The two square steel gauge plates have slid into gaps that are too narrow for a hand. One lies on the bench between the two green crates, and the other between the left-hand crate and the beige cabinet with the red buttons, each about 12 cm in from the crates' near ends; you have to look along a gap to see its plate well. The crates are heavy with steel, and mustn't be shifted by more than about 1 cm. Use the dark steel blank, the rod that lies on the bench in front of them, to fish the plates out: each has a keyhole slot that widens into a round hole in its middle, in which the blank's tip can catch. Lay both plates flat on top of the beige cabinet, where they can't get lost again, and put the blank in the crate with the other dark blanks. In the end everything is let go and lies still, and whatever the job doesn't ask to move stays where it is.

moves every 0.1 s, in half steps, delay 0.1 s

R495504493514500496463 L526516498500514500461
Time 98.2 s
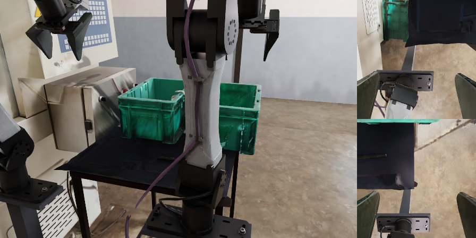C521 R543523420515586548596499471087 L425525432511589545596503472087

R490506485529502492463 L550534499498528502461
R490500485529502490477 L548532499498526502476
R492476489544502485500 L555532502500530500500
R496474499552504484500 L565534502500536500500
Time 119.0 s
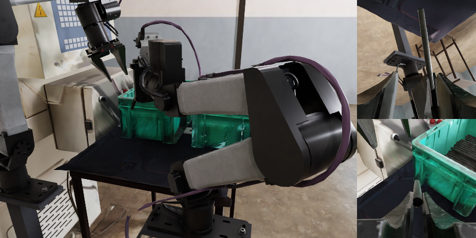C521 R474544425457501590590501543009 L455541439530595499585473545045

R476514514495504497491 L439470501535524529500
R451524526491510495491 L443466498534522525500
R439530536487514496491 L449468498532520522500
R446524545489524496491 L449468500530518522500
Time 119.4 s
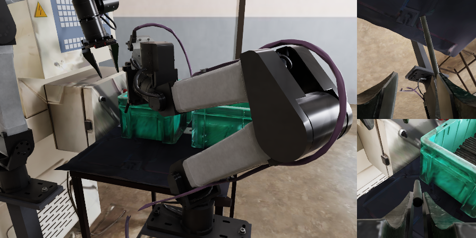C521 R467548426454506589589500546009 L449539441519598510593478531045

R455508551494530501491 L452468501532518522500
R457494549499532504491 L454468503529518520500
R457498553497532505491 L452464503531518520500
R457508553492534503491 L450462505533518519500
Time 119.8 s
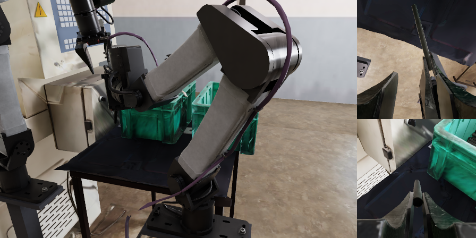C521 R456554432461516591592498540009 L444536442512597521597484520045

R467510547492530501491 L454464505531516518500
R469518549496536503491 L452462505533518519500
R470526555501544504491 L451460507537520521500
R480524543502538502491 L459466508531516518500
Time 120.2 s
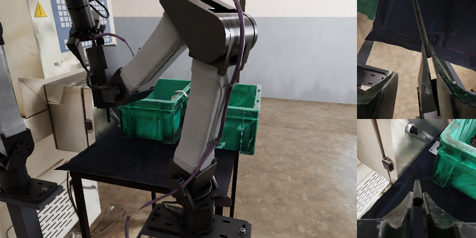C521 R447556440472518594596498529009 L438532443507595532599490509045

R489526548505542503491 L457462509535518517500
R496520557509548505491 L457462510537520517500
R493526574513552504491 L459454512542524512500
R497538575512552502491 L463446512545524505500
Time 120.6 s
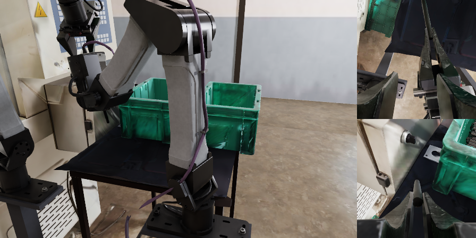C521 R442561448488516598599498512009 L432527444503590544600497498045

R512530553508542501491 L475458506535520501500
R521524547510538500491 L479466505528518500500
R529520544512534498491 L486468512526516498500
R527528548512532496491 L490468516526514496500
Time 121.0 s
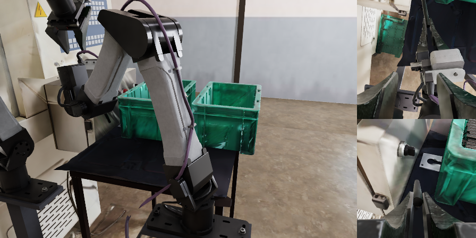C521 R438565457503510599600501497009 L428522443508582556599500486045

R533536544507528493491 L492468513525512494500
R533530533505524491491 L498470510523510492500
R530518522503520491491 L498470510523510492500
R524514513501514492491 L500470512521510493500
